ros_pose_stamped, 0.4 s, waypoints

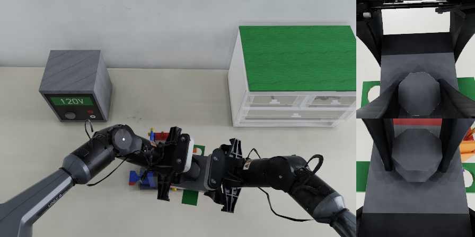R 240 -78 189, 24 52 -82, 97 -17 18, 85. L 243 -25 217, 2 -70 -72, -97 16 -18, 36. Camera 4 4 865, 51 0 -86, 1 -100 0
right_pose: {position: {x: 0.2397, y: -0.0781, z: 0.1886}, orientation: {x: -0.712, y: -0.635, z: -0.275, w: 0.119}}
right_gripper: {position: 0.0847}
left_pose: {position: {x: 0.2427, y: -0.0252, z: 0.2171}, orientation: {x: 0.573, y: -0.727, z: 0.302, w: 0.227}}
left_gripper: {position: 0.0358}

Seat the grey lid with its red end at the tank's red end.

right_pose: {position: {x: 0.2402, y: -0.0781, z: 0.1886}, orientation: {x: -0.712, y: -0.634, z: -0.276, w: 0.118}}
right_gripper: {position: 0.0429}
left_pose: {position: {x: 0.2428, y: -0.0252, z: 0.2169}, orientation: {x: 0.570, y: -0.730, z: 0.303, w: 0.227}}
left_gripper: {position: 0.0000}
